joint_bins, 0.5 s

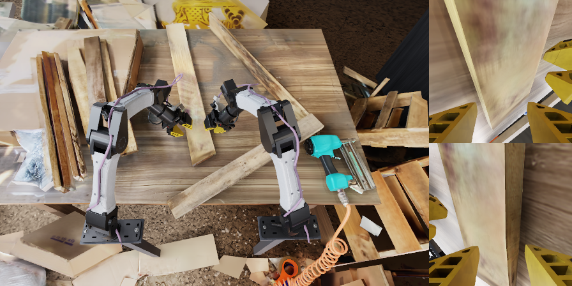R joints 21 133 100 -48 -37 14, 401 -43 42, -9 61 -79, 16 -77 -61, 44. L joints -18 134 104 -59 42 -23, 392 64 54, -20 -64 -74, 15 -77 63, 49. Camera -162 -50 903, 50 0 -87, -2 -100 -1

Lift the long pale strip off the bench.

128 130 125 134 128 128 118 128 130 124 133 128 128 129
